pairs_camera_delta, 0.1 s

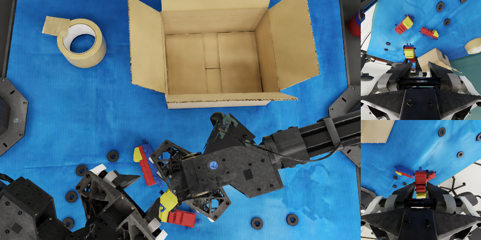R 10 120 615, -5 23 97, 72 69 -13, 31. L -64 126 559, 33 -16 93, -70 -70 12, 43. Camera 789, 2 -21 -98

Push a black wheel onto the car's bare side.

R: position x=-2 y=+5 z=-37 rotation rx=-5.5 ry=-11.8 rz=-4.9 grip=-14 | L: position x=-58 y=-47 z=+11 rotation rx=-2.8 ry=-0.9 rz=-3.3 grip=+1
